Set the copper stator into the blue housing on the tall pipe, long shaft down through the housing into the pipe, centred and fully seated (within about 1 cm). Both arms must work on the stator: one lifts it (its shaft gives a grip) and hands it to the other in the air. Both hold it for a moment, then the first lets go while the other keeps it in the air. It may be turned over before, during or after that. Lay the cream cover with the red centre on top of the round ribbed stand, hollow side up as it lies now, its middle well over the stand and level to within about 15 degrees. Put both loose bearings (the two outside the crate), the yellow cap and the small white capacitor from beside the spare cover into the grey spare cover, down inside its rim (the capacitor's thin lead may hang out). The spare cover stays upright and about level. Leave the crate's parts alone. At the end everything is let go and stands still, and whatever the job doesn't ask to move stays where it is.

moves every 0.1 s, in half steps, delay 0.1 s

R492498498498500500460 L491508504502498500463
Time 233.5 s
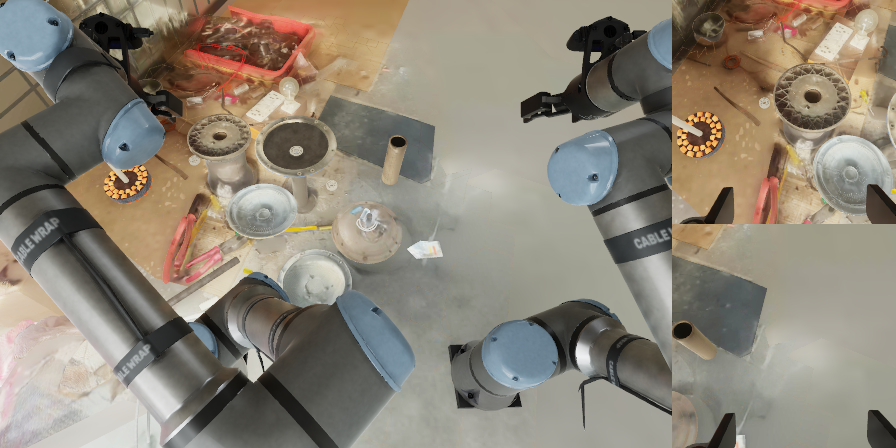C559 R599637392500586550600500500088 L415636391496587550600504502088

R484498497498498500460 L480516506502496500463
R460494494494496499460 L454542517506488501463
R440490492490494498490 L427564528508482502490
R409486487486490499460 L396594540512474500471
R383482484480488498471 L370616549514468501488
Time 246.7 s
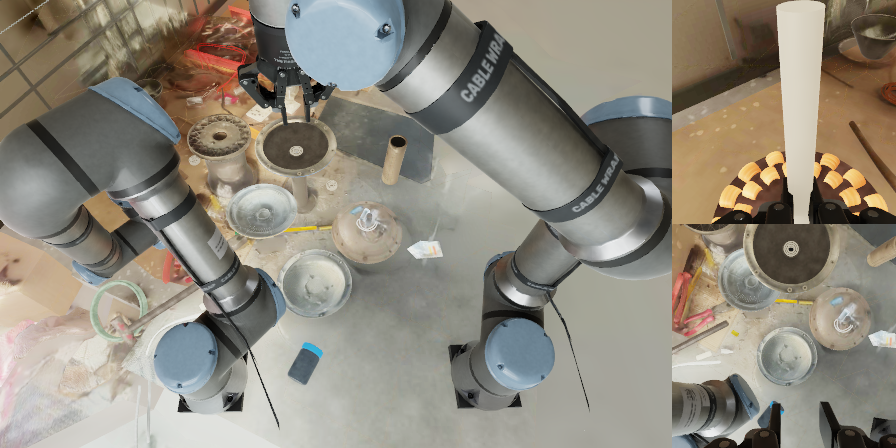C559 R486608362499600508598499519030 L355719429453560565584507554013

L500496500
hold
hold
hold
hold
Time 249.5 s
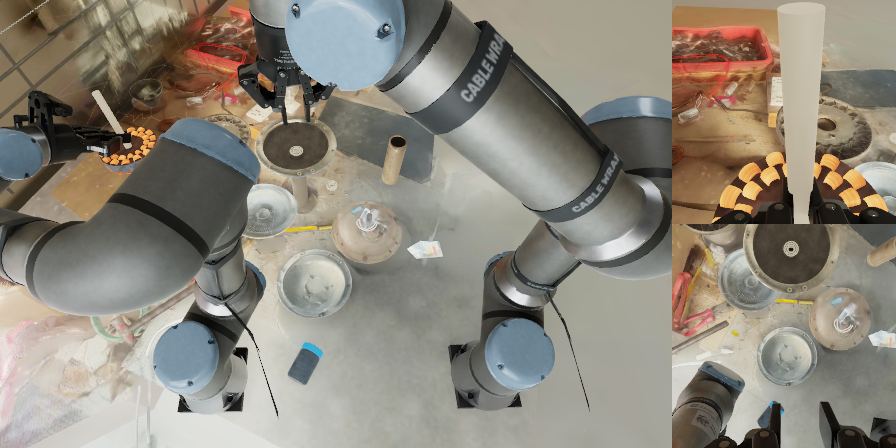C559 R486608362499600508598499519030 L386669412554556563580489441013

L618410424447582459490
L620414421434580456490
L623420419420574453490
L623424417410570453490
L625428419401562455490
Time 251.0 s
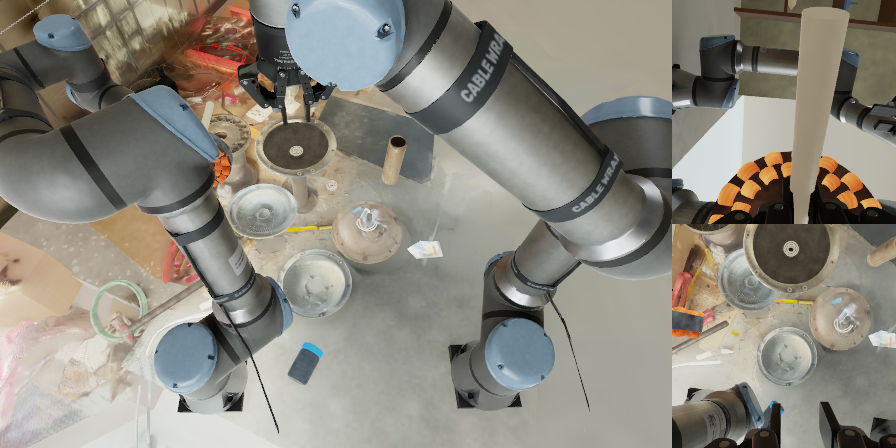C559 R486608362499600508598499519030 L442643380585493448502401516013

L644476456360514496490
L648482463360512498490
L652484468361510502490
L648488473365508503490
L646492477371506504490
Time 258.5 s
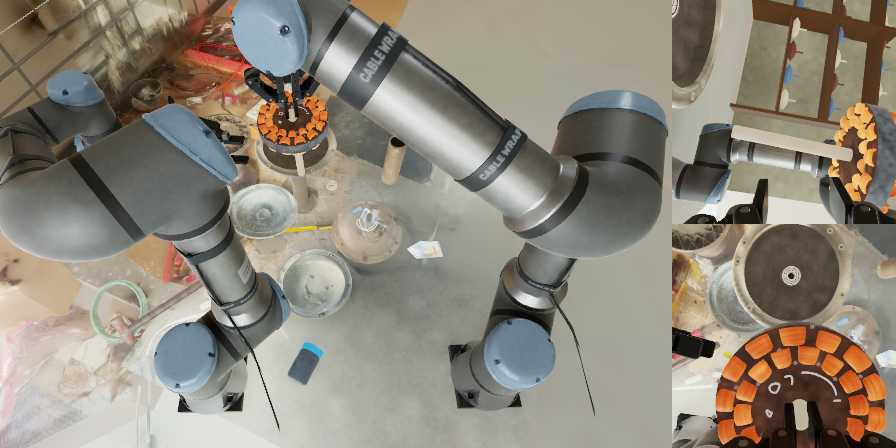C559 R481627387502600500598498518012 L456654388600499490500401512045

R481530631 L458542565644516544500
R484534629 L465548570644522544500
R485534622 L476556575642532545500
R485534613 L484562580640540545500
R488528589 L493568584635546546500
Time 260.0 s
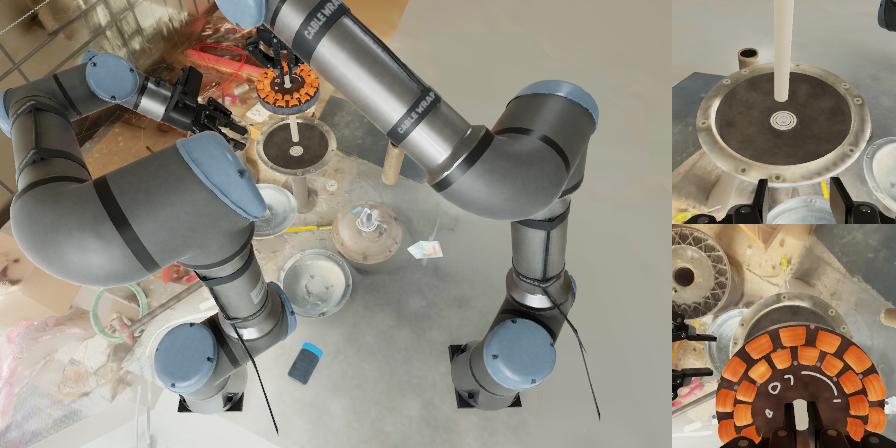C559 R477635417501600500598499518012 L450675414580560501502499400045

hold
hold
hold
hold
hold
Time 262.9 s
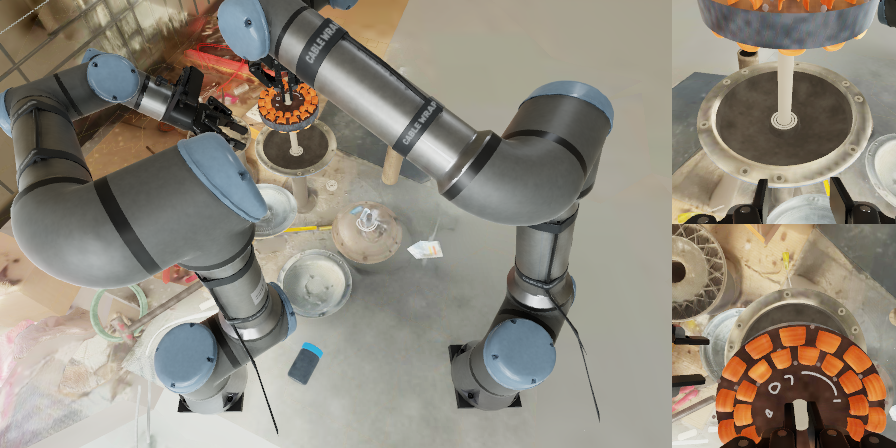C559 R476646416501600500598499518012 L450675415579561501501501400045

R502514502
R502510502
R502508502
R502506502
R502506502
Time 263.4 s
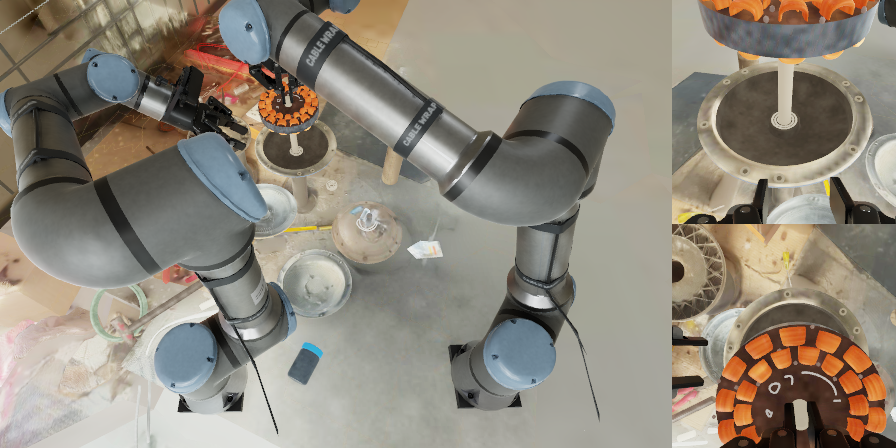C559 R476647416501600500598499518012 L450675415579561501501501400045

R502506502
R502506500
R502506500
R502504500
R502504500
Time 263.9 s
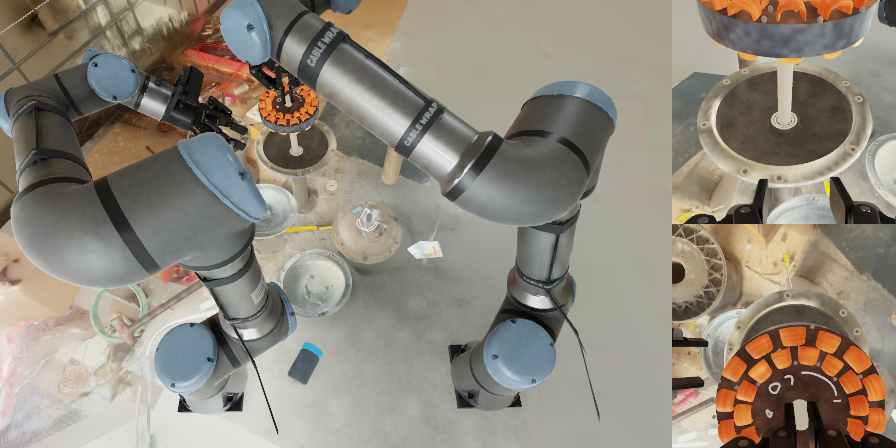C559 R476647416500600500598500518012 L450675415579561501501501400045

R502504500
R502504498
R500504498
R500500498
R500494498
R500490498
R500486498
R500488500
R498488500
R498492500
R498494502
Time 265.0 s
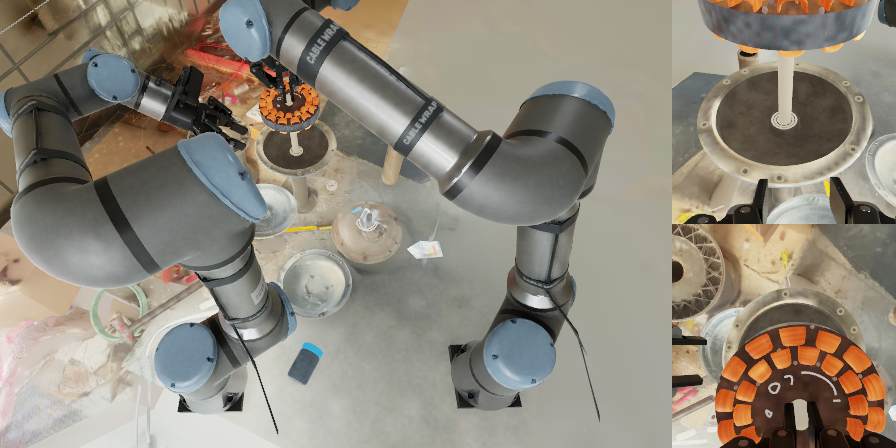C559 R476646416501600500598499518012 L450675415579561501501501400045

R498496502
R498496502
hold
hold
hold
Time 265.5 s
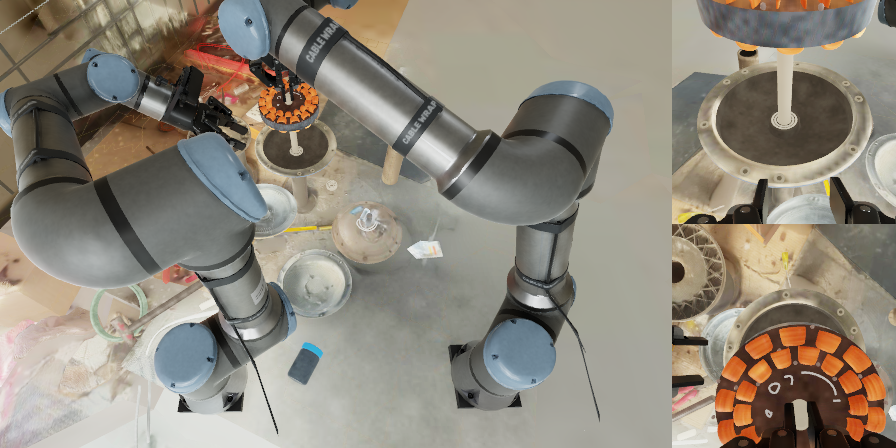C559 R476646416501600500598499518012 L450675415579561501501501400045

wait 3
R502502500
R502504500
R502508500
R502512500
R502514500
R502512500
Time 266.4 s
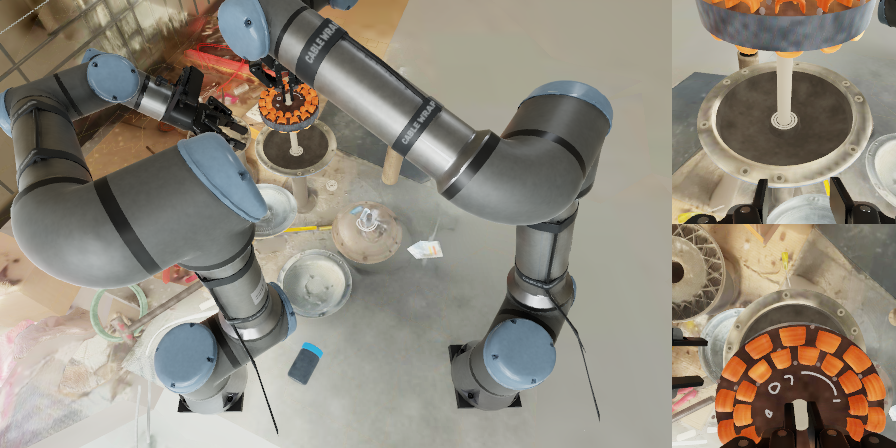C559 R476647416501600500598499518012 L450675415579561501501501400045

R502508498
R502506500
R502506500
R502506500
R502504500
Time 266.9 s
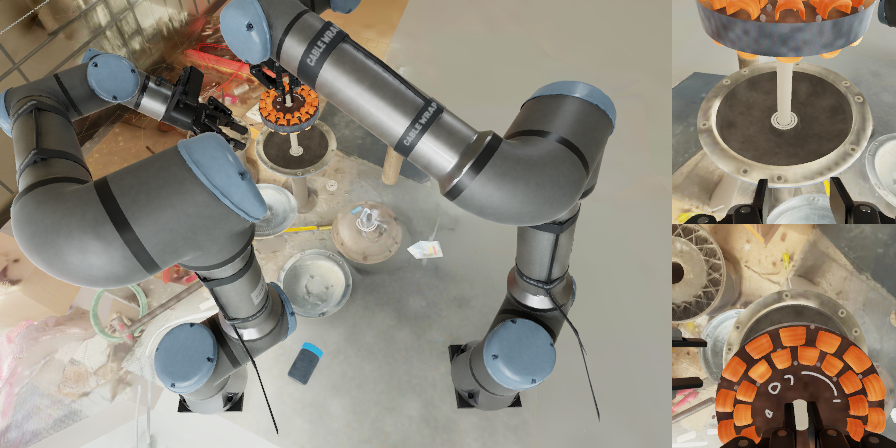C559 R476647416500600500598500518012 L450675415579561501501501400045

R502504498
R502504498
R502504498
R502504498
R502504498
R502504500
R502504500
R502504500
R502500500
R502494500
R502490498
R502488500
R500488500
R500490500
R500492500
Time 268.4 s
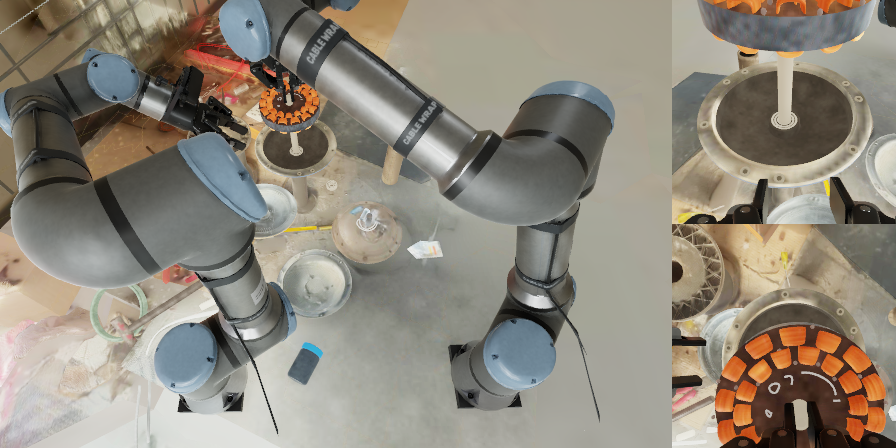C559 R477646416501600500598499518012 L450675415579561501501501400045

R500496500
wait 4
R500502502
hold
R500506502
R500510502
R500514502
R500516500
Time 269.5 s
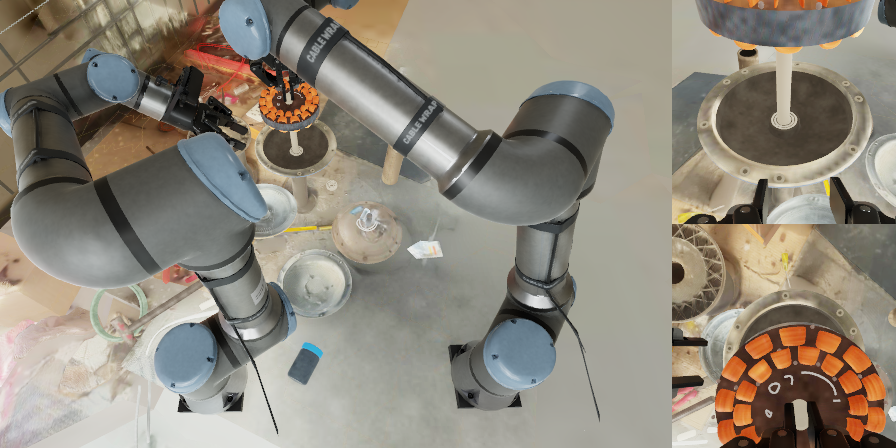C559 R476646416501600500598499518012 L450675415579561501501501400045

R500512500
R502508500
R502506498
R502506498
R502504498
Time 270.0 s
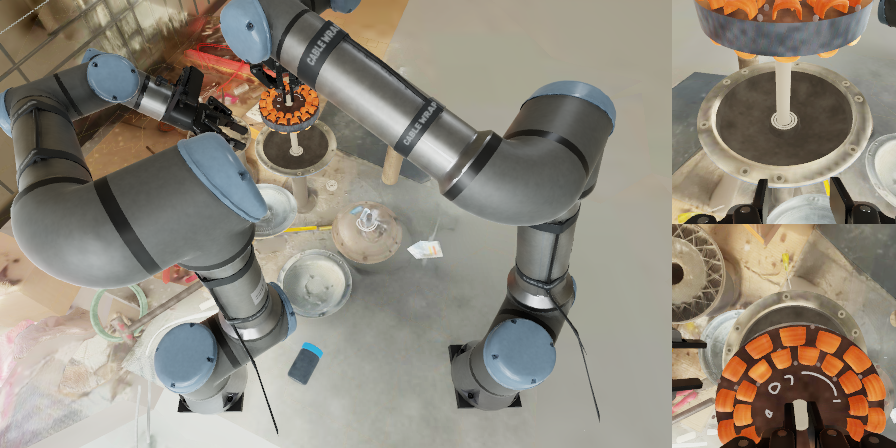C559 R476647417500600500598500518012 L450675415579561501501501400045

R502504498
R502504498
R502504498
R500504498
R500504498
R500504498
R500504498
R500504498
R500500498
R500494498
R500490498
R500486500
R500488500
R498488500
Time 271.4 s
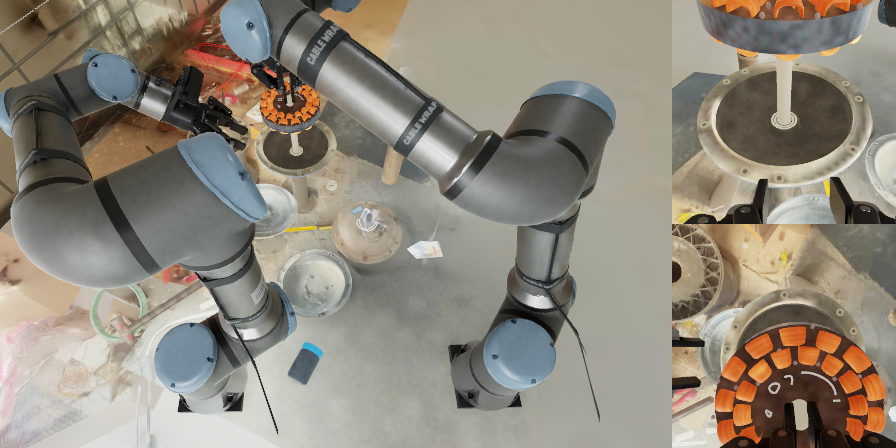C559 R477647416501600500598499518012 L450675415579561501501501400045

R500492500
R498494500
R498496500
R498496500
hold
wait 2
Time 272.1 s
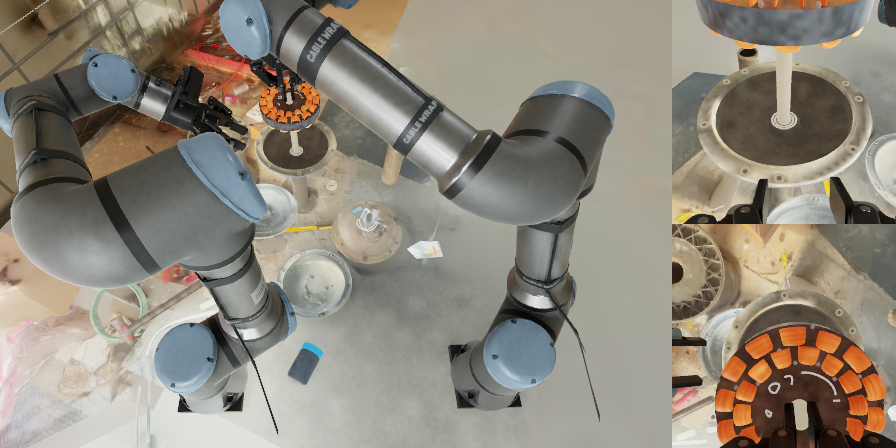C559 R477646416501600500598499518012 L450675415579561501501501400045

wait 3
R500504500
R502506500
R502508500
R502512500
R502512500
R502512500
R502508500
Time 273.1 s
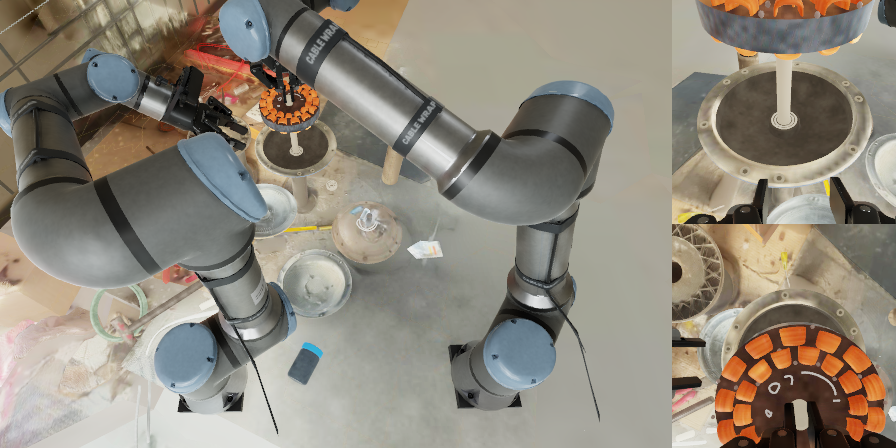C559 R476647416501600500598499518012 L450675415579561501501501400045

R502504500
hold
hold
hold
R504498503
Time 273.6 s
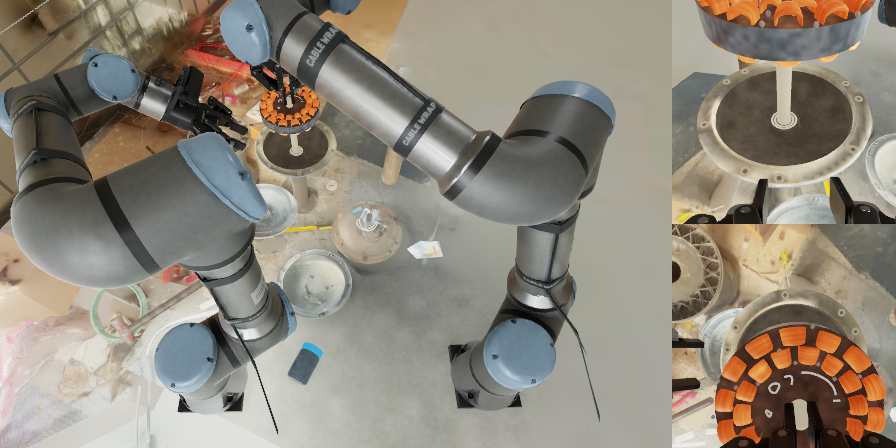C559 R476648416501600500598499518012 L450675415579561501501501400045

R505498505
R505500505
R504500503
R502502502
R502506502
R502508500
R500510500
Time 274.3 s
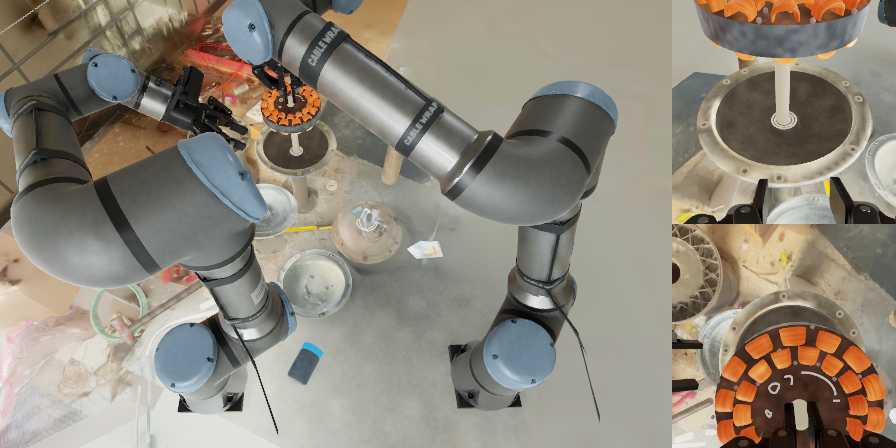C559 R477648417501600500598499518012 L450675415579561501501501400045

R500510500
R500510500
R500510500
R500510500
R500508500
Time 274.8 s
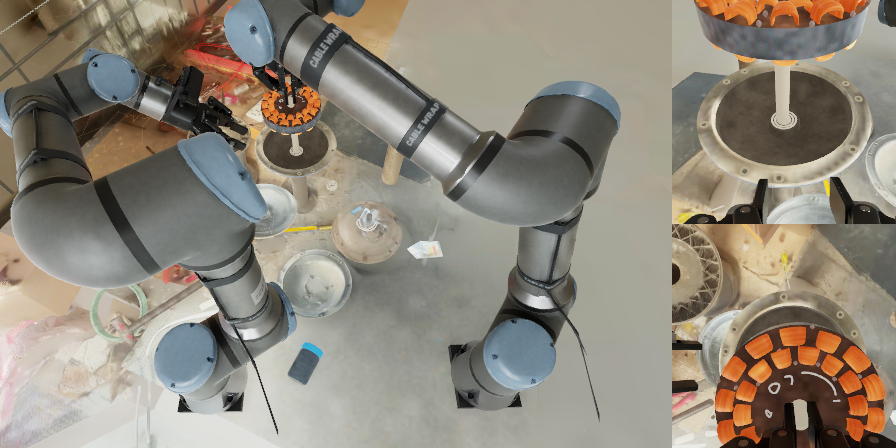C559 R477648417500600500598500518012 L450675415579561501501501400045

R500508500
R500508500
R500508500
R500508500
R500508500
R500508500
R500508500
R500508500
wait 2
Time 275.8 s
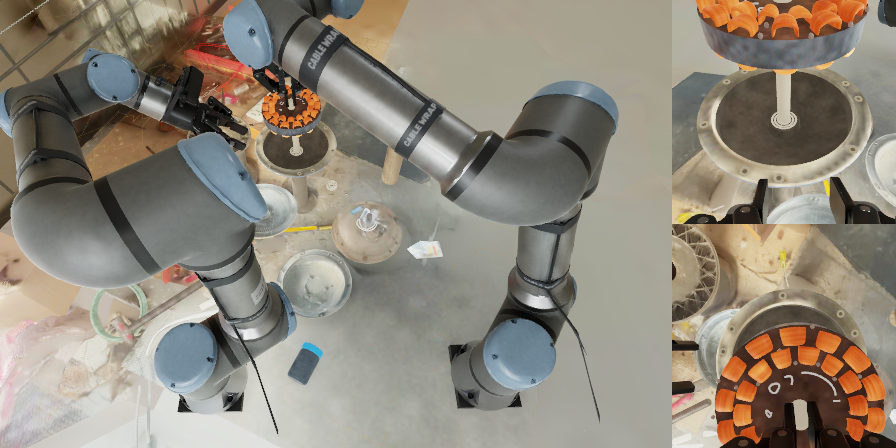C559 R477650417501600500598499518012 L450675415579561501501501400045

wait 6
R500504500
R500512500
R500530500
R500548498
R500572498
R500592498
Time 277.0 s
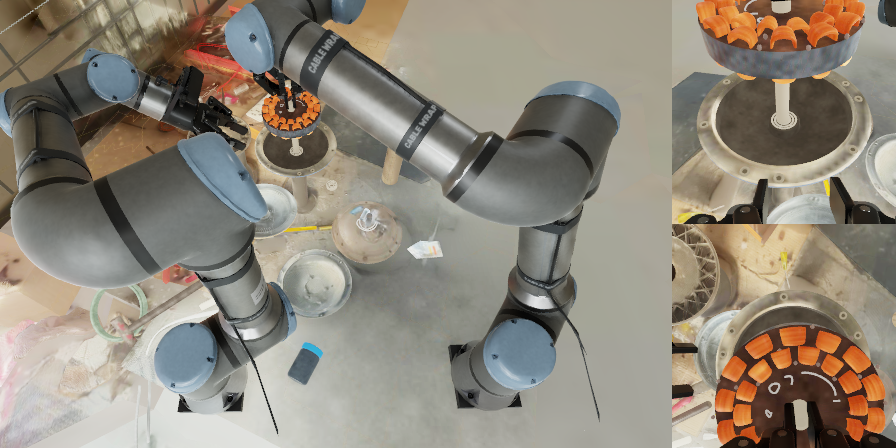C559 R477653417501600500598499518012 L450675415579561501501501400045

R500606498
R500616498
R503610496
R503602496
R503580496
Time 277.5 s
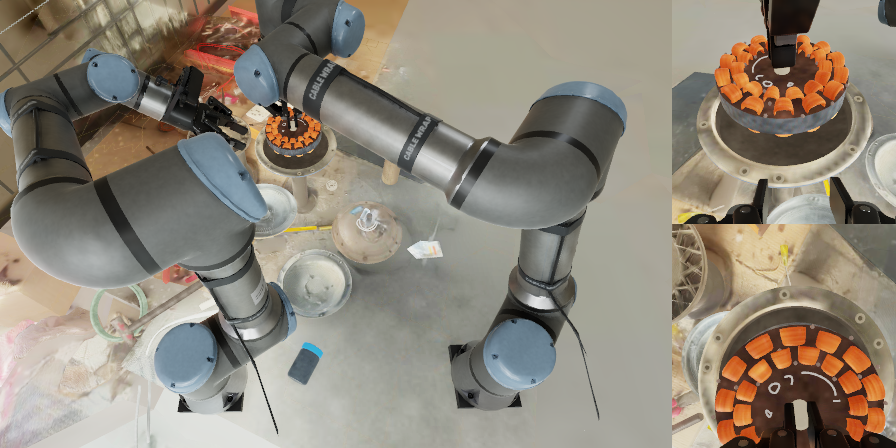C559 R477668417501600500598499518012 L450675415579561501501501400045

R501562496
R500546498
R500534498
R500524498
R500516498
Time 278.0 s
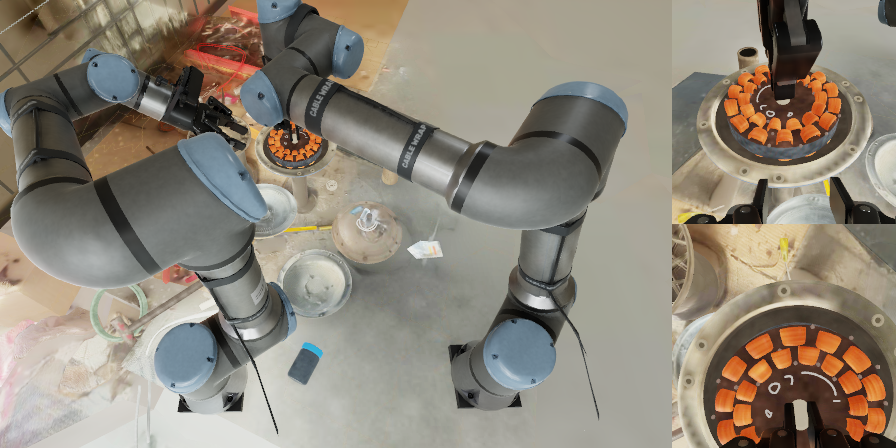C559 R477676417501600500598499518012 L450675415579561501501501400045

R500512498
R500508498
R500506498
R500504498
hold
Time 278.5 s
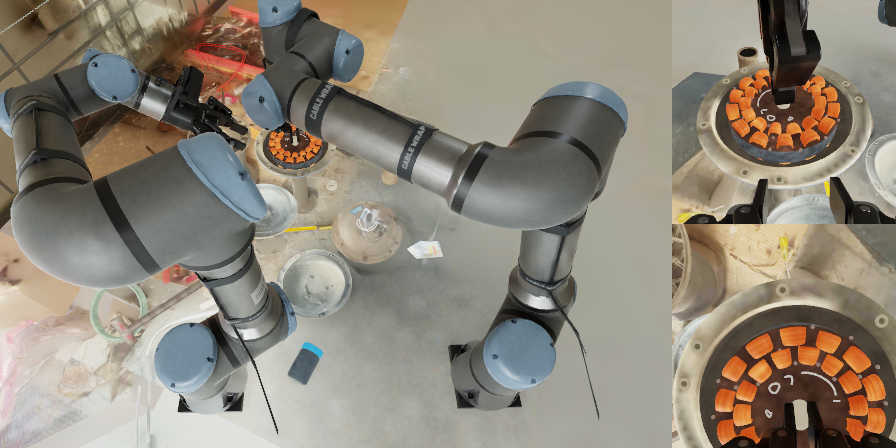C559 R477678417501600500598499518012 L450675415579561501501501400045

hold
hold
R500502498500500502535
R500502498500500502535
R500502498500500502535
R500502500500500500535
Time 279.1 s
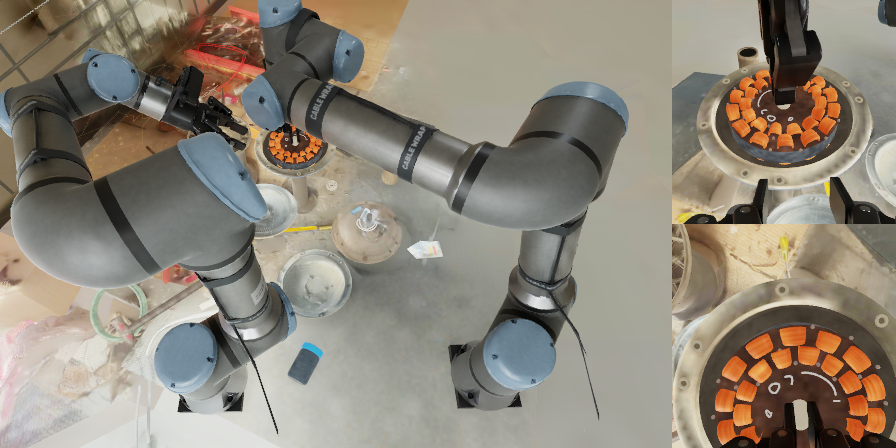C559 R477678417500600500598500518018 L450675415579561501501501400045

R500500500500500500524
R500500500500500500510
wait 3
R500488500
R500474500
R506448501500506500500
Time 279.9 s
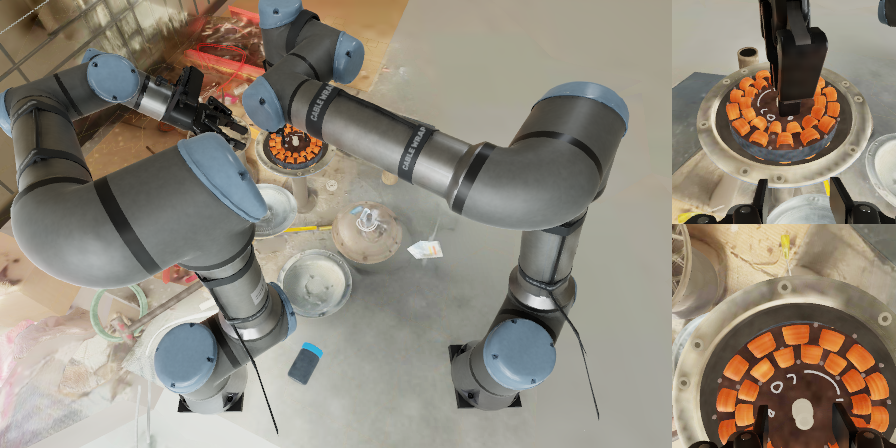C559 R477678417500600500598500518047 L450675415579561501501501400045

R512424500500512502500
R534426503501530504500
R554434505501548506500
R584452507500574508500
R609468508502594511500
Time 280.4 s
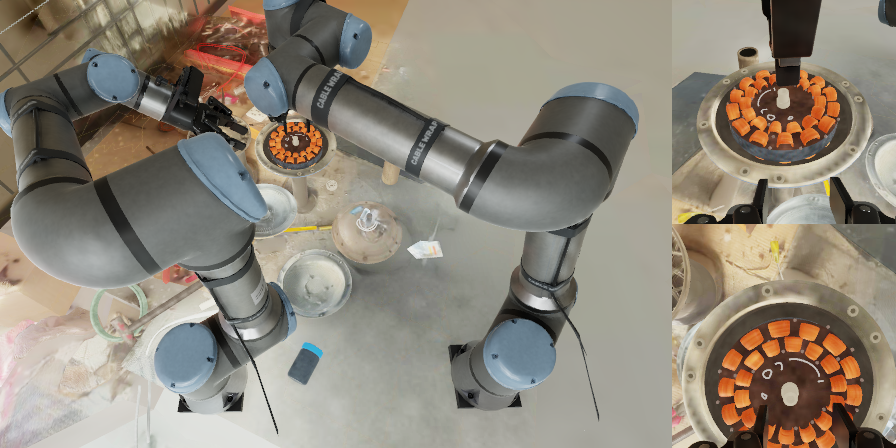C559 R480669417499600500600501508047 L450675415579561501501501400045

R629484508502614513500
R639490508501626515500
R635508507498634518500
R627524506496638522500
R607548504492640527500
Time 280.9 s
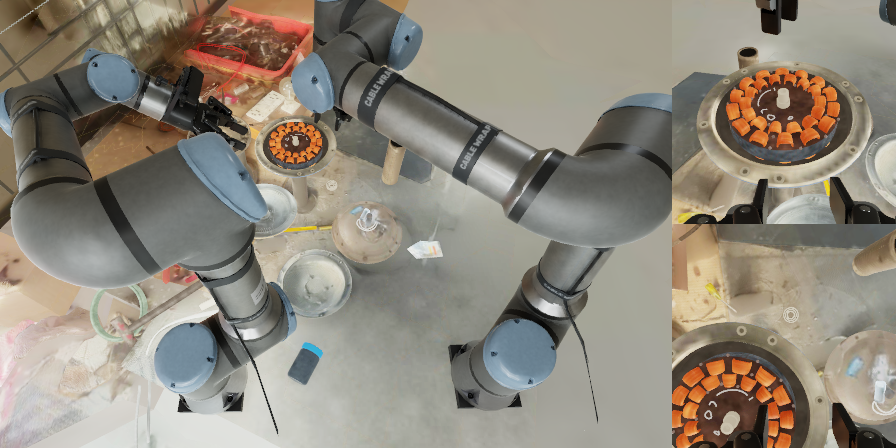C559 R498667418493600503588508452047 L450675415579561501501501400045

R591568502490640531500
R577584502489640533500
R567594502489638534500
R556612503488638538500
R547628508487636542500
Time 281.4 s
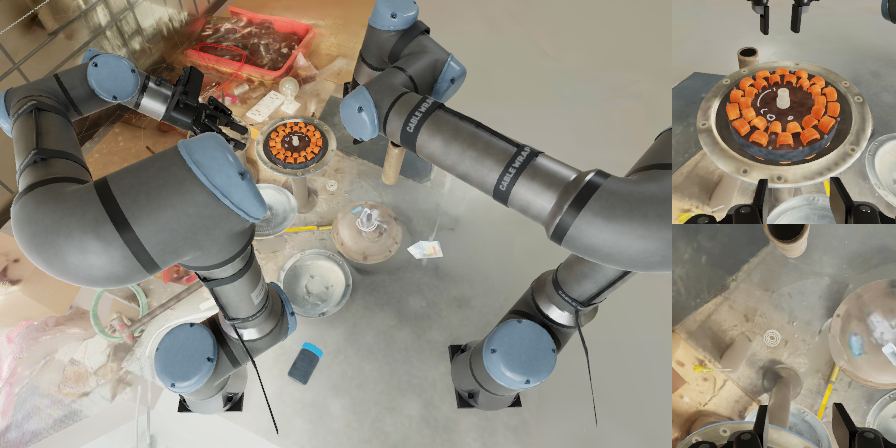C559 R511677418481598508532514406047 L450675415579561501501501400045

R528654514486626546500
R508676520486616548500
R482688529487594544500
R460696537490576541500
R442680543492552529500
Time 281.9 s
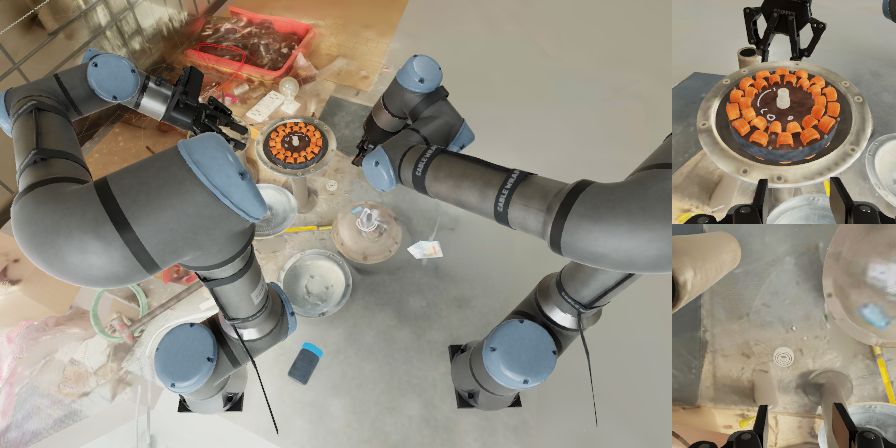C559 R513700421467593518467507406047 L450675415579561501501501400045

R431662547496536522500
R439626540498520512500
R446596532499510506500
R463562521500506502500
R476536516
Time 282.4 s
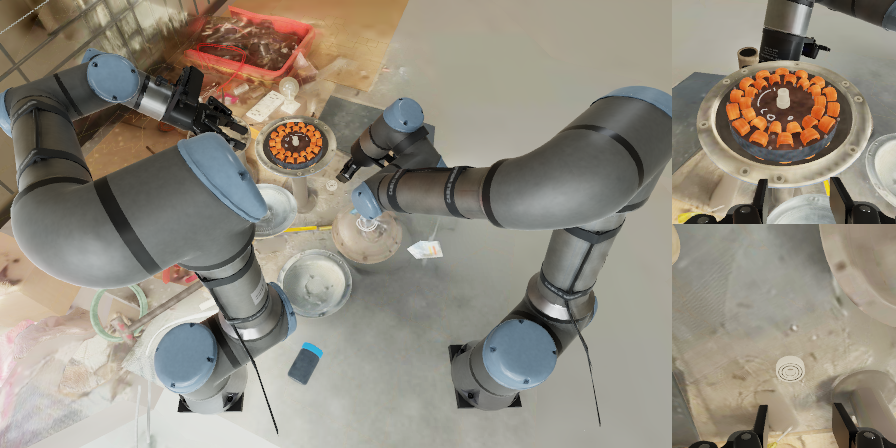C559 R505722427461589522450500413047 L450675415579561501501501400045

R486518509
R493510505
R497504504
hold
hold
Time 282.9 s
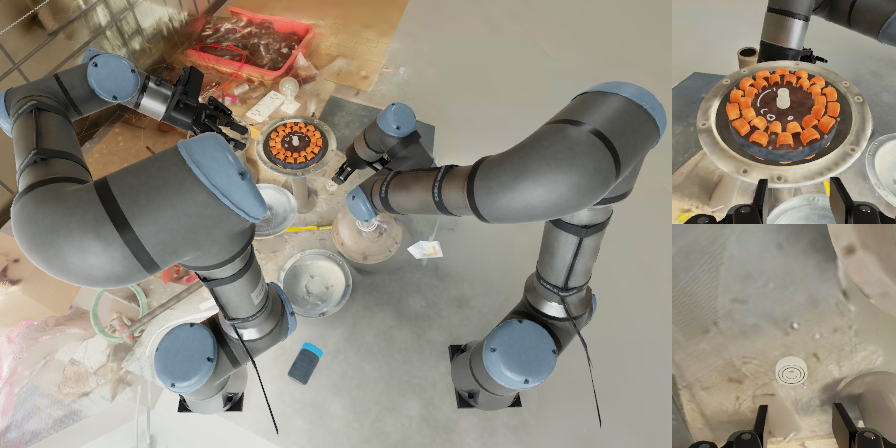C559 R502726428461589523449500414047 L450675415579561501501501400045

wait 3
R498510502
R495520505
R485542511
R480562518
R476566519
R476564518
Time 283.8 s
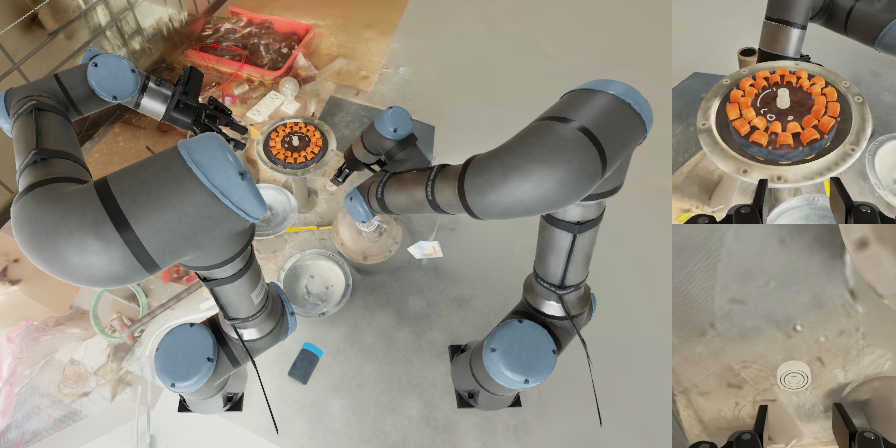C559 R501730430462589523449500414047 L450675415579561501501501400045

R478558516
R479554514
R482546510
R484540509
R489528506
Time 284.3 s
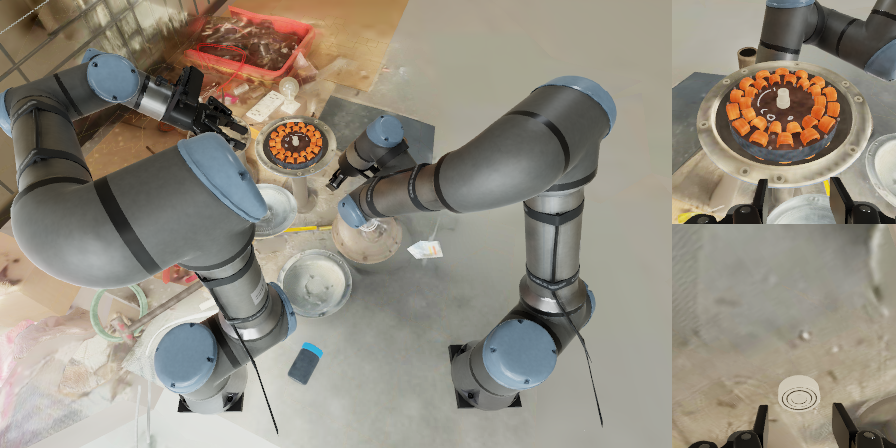C559 R498738432462589523449500414047 L450675415579561501501501400045

R491518504
R495512503500500502460
R496506501500500502460
R498504502500498502460
hold
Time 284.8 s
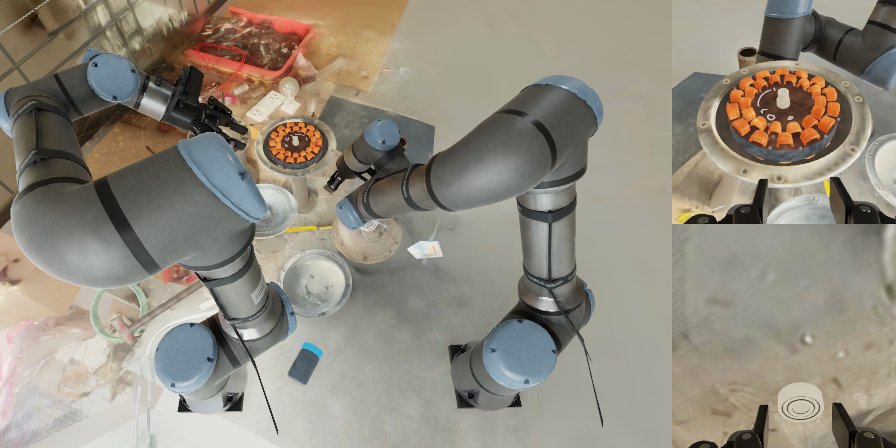C559 R497741433461589523449500414040 L450675415579561501501501400045

R500502500498500500467
R502502500498500500470
R502502500498500500470
R502502498500500500470
hold
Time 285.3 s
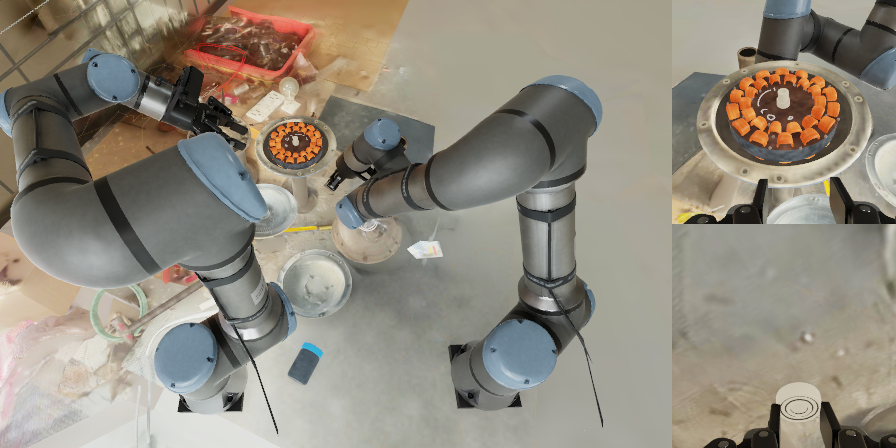C559 R496741433461589522449499414030 L450675415579561501501501400045

hold
hold
hold
hold
R507488495
R512476492
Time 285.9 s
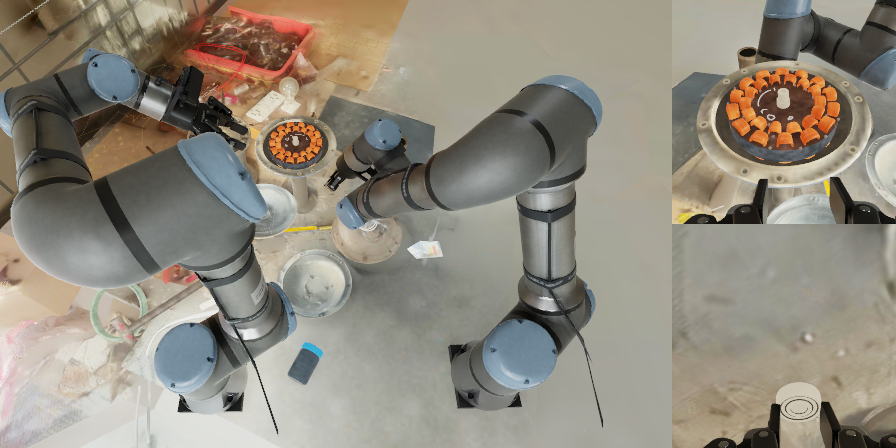C559 R496741433460589523450499414030 L450675415579561501501501400045

R529442479
R539408469
R552388435498498498490
R559378404499496496490
R557392361497494493490
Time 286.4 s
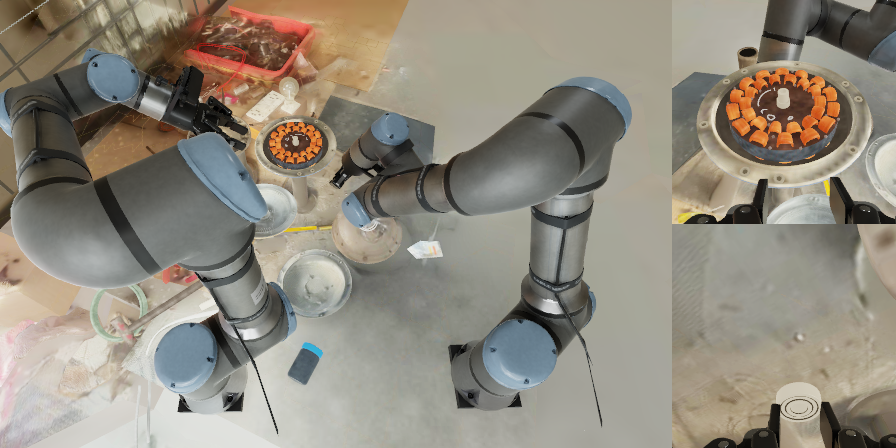C559 R501733429461589522450500414030 L450675415579561501501501400045

R552406327496492491490
R527430299496490489490
R503448284494488489490
R459470281495488487490
R422488284493486484490
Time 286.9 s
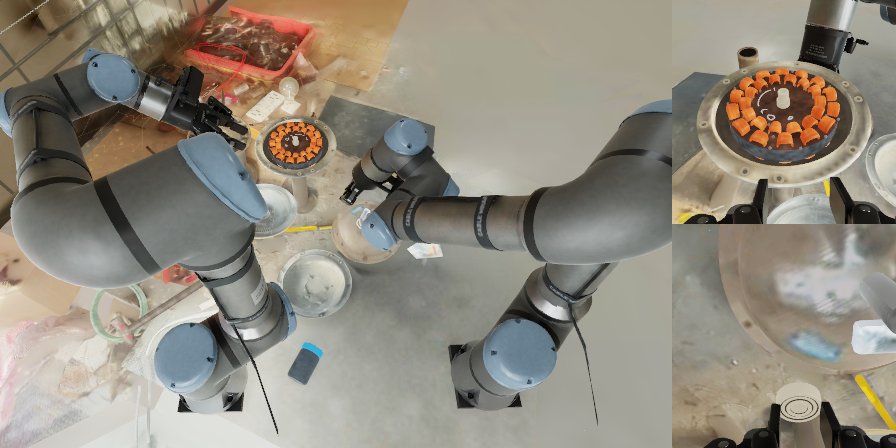C559 R506720403465592519453500412030 L450675415579561501501501400045

R387502293493486484490
R364512298493484484490
R359520312493484484490
R359526322493484484490
R383538355495488487490
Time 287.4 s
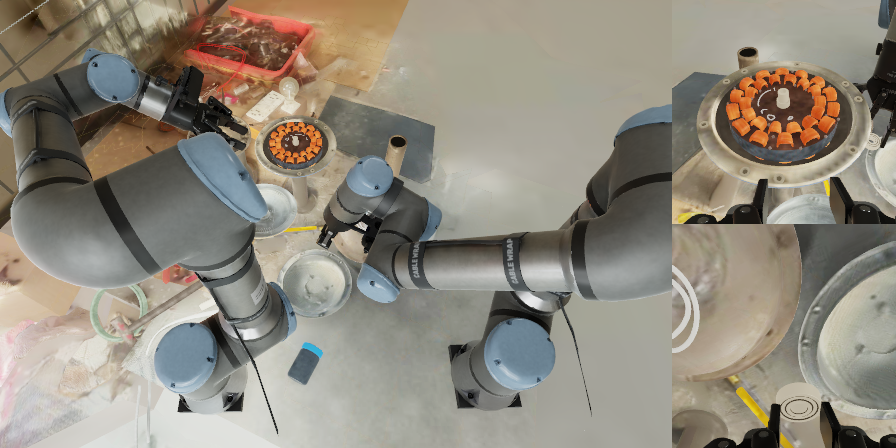C559 R490721373471595512460500408030 L450675415579561501501501400045

R405554387496490489490
R434568421497494493490
R456580448
R472576470
R485572483
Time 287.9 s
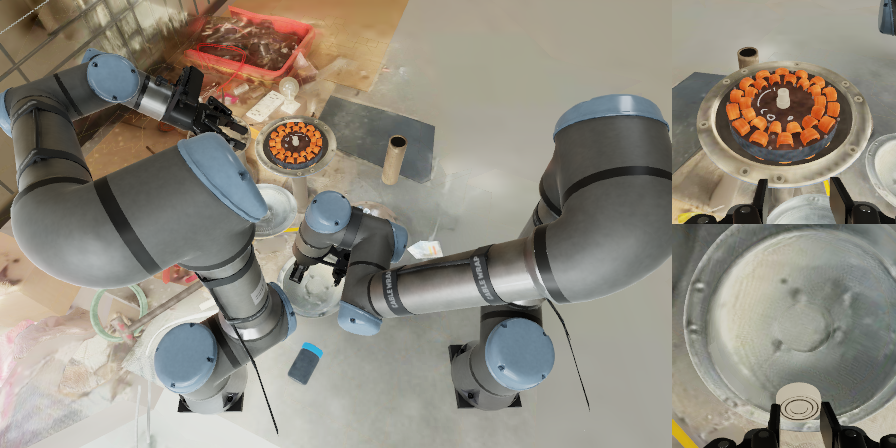C559 R477729357476597509465500406030 L450675415579561501501501400045

R491550492
R495532495
R496518497500500500515
R498510498500500500515
R498504500500500500515
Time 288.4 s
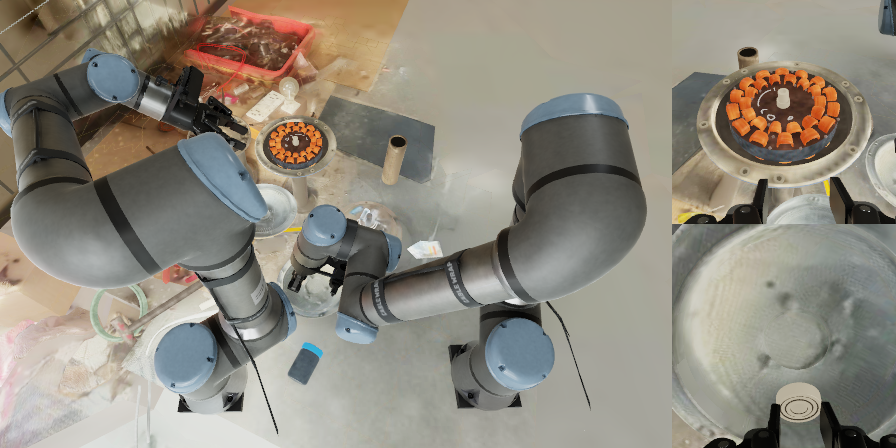C559 R476737355476597509465500406030 L450675415579561501501501400045

R498502500500500500515
R498500500500500500510
hold
hold
hold
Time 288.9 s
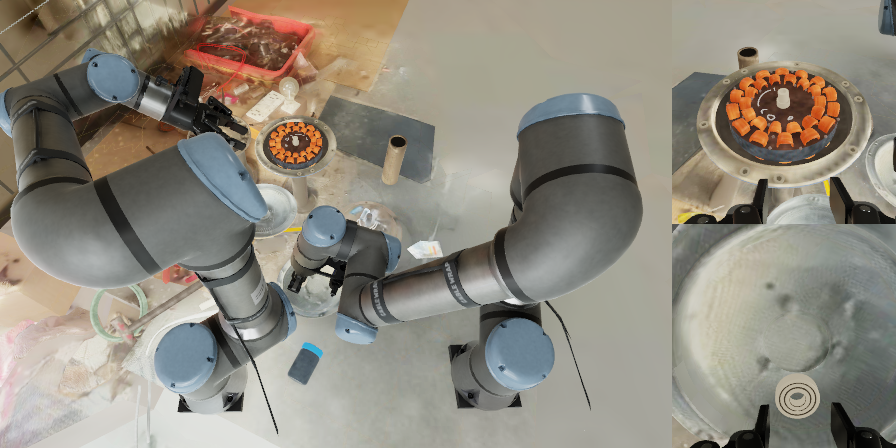C559 R476737355477597509465500406045 L450675415579561501501501400045

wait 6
R504486499 L495504493501502504500
R507472497 L489508483502506509500
R517438495 L476518458506518522500
R526408493 L462528435510528533500
R542382494500498502500 L442544402514544552500
R554366497 L425556376517556565500
R579350502501496506500 L421582369521566578500
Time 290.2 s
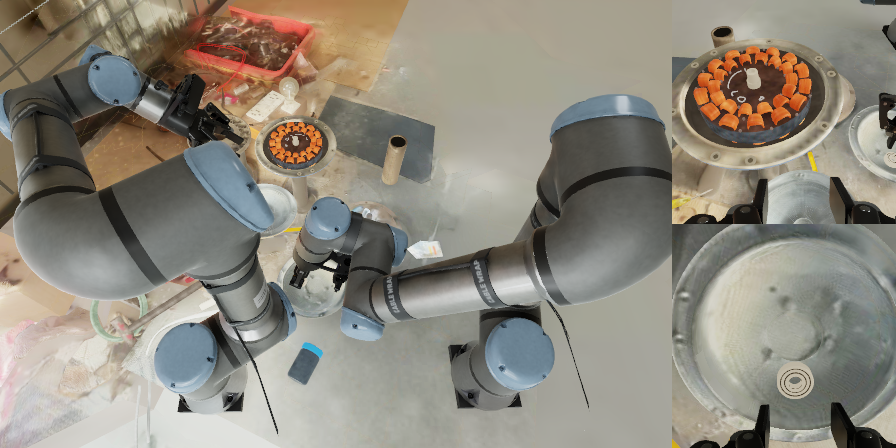C559 R479727355476597509465500406045 L446678407571571496490504401045

R602340511502496509500 L419604369523572586500
R623334517502494509500 L435638397523574588500
R638334522504494511500 L452664425523572588500
R650334525504492511500 L472668457521564578500
R654334527504492511500 L488664481519556567500
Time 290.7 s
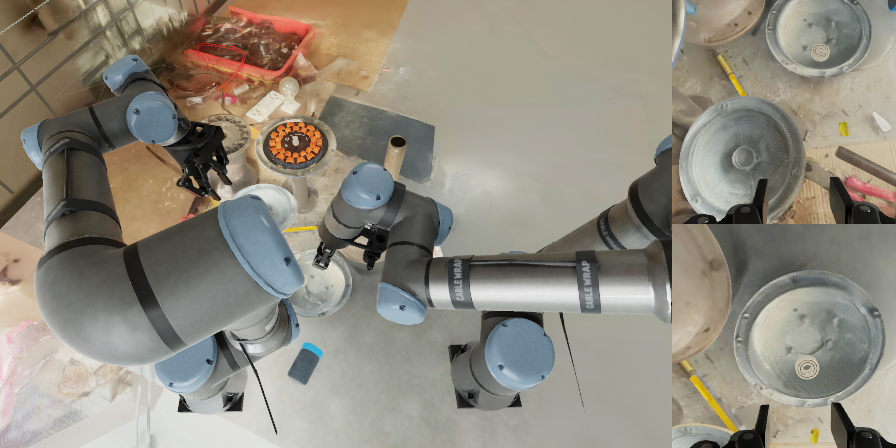C559 R494703356473596509467500405045 L436696390531594486454502411045

R656334528504492511500 L495630493514542552500
R656334528504492511500 L500602500510532539500
R656332528503492513500 L502566500507520524500
R656332528503492513500 L502540500505512515500
R646342526504492511500 L502522500503506507500
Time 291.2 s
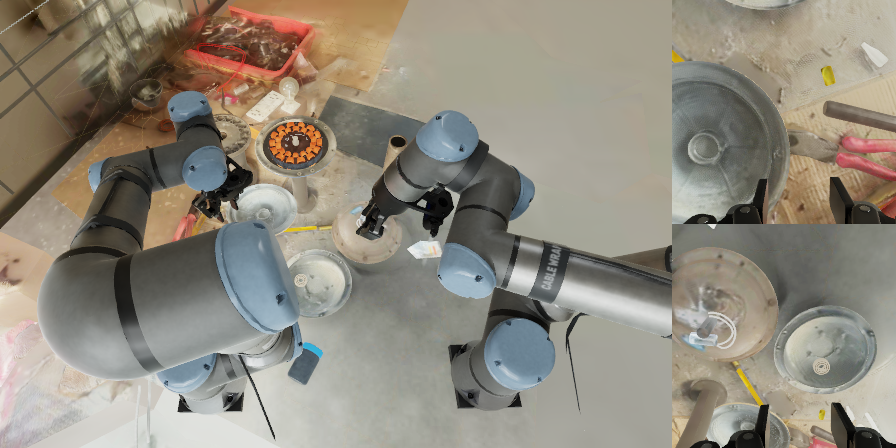C559 R516678361467594510471500404045 L435714388502599489436493423045

R636354522504494511500 L502510500
R609384516502494509500 L500506500
R585410513503496507500
R556440507
R534464505
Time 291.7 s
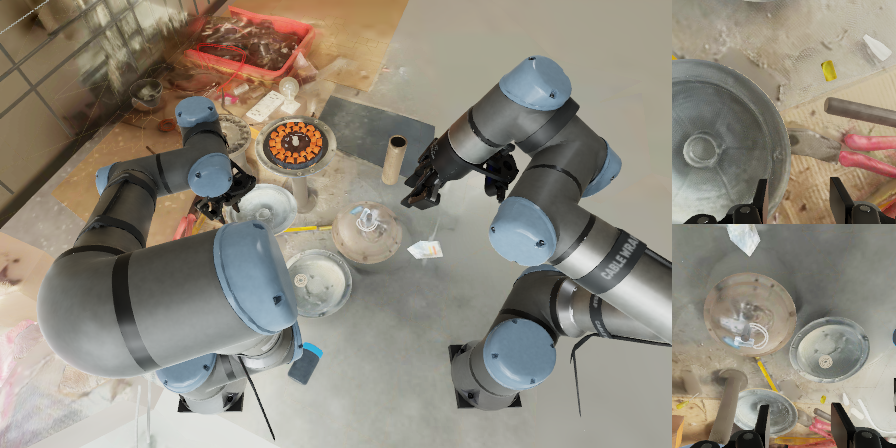C559 R535658364462592510475500403045 L435716388500600490435493425045

R518480502
R508490502
R504496501
hold
hold
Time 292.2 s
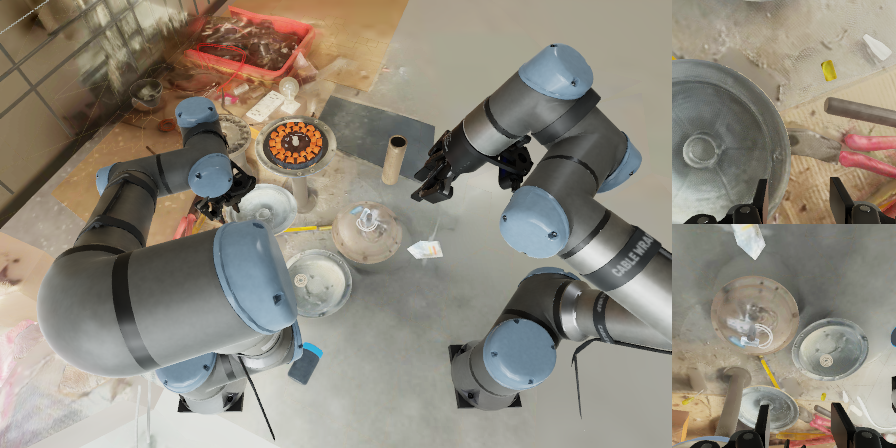C559 R538655365461591510475500403045 L435716388500600490435493425045

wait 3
L504512503
L505526505
L511552508
L513576509
L513584507
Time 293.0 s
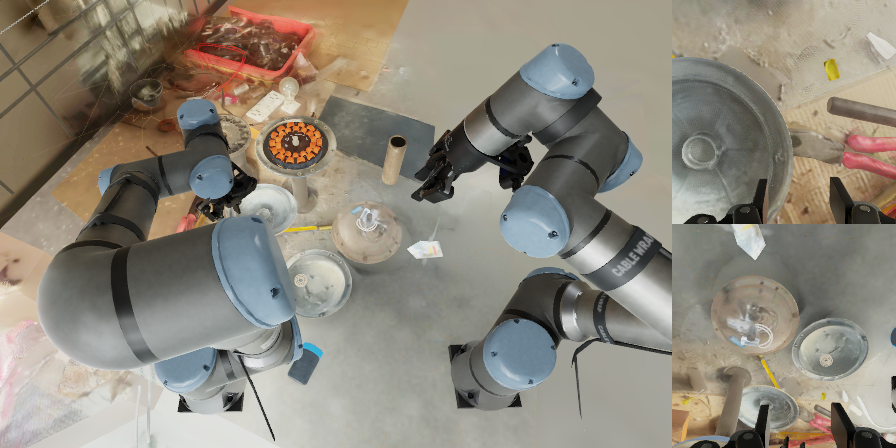C559 R538655365461591510475500403045 L436719389500600490435493425045

L510586502
L508576500
L505566497
L503548496
L503532496
